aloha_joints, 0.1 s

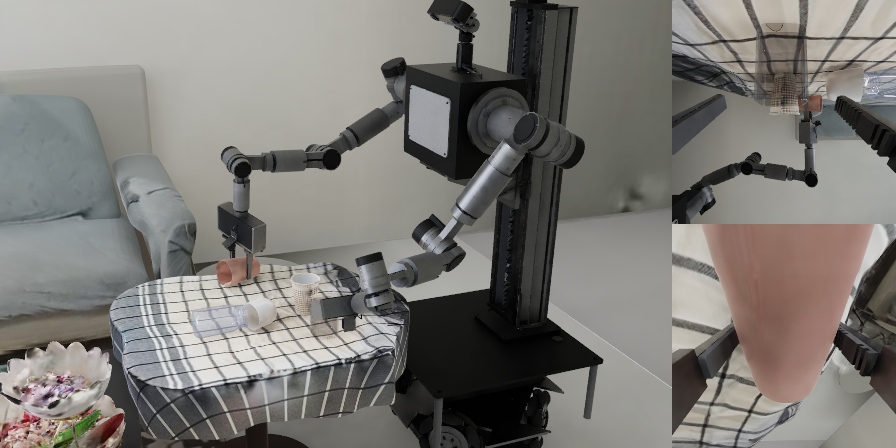R joints 155 -100 -88 -29 -17 96 -17, 524 -252 34, 1 -18 -98, 41 -90 17, 66. L joints -118 -108 57 -83 -33 119 -83, 410 187 97, 0 -88 -47, 100 0 1, 92. Camera 943 1677 880, -32 -88 -34, -94 34 0
[-2.051, -1.877, 0.999, -1.450, -0.581, 2.079, -1.445, 1.00, 2.712, -1.754, -1.533, -0.510, -0.290, 1.668, -0.296, 0.72]

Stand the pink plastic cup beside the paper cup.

[-2.047, -1.880, 0.997, -1.445, -0.584, 2.076, -1.442, 1.00, 2.713, -1.755, -1.533, -0.520, -0.290, 1.679, -0.299, 0.27]
